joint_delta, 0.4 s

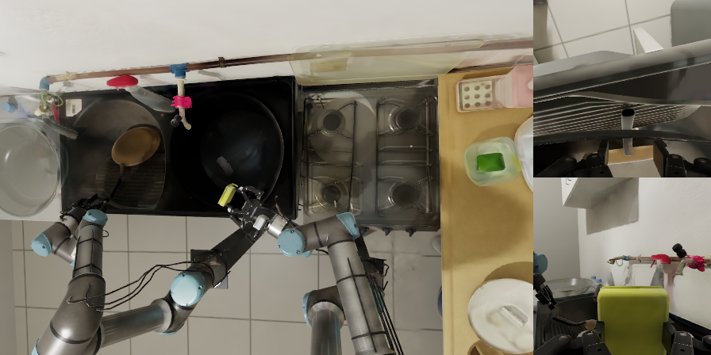R joints 109 -96 128 -23 48 -5, 343 135 258, 48 87 -12, 87 -49 -1, 59. L joints 145 -70 118 -149 -116 65, 299 772 66, 46 -10 -88, 21 98 0, 51. Camera 460 -206 1320, -5 20 -98, 0 -98 -20

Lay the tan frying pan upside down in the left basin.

R500500500500500500460 L511392437674498512499
